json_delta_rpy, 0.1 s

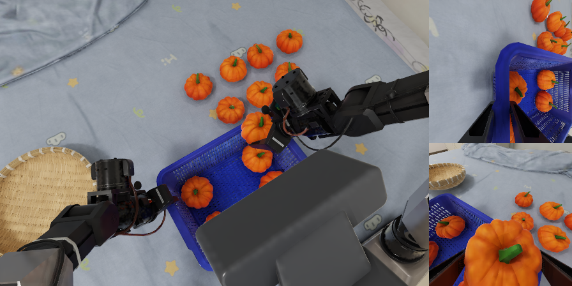R 343 -190 150, 45 28 -85, 53 -85 1, 78. L 324 72 90, -3 -54 -84, -3 -84 54, 17. Camera 176 46 747, 31 -20 -93, -54 -84 0

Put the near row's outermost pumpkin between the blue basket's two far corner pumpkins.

{"right": {"position": {"x": -3.9, "y": 13.2, "z": -2.6}, "rotation": {"roll": 0.2, "pitch": 0.0, "yaw": 0.3}, "grip": 0.39}, "left": {"grip": 0.00}}
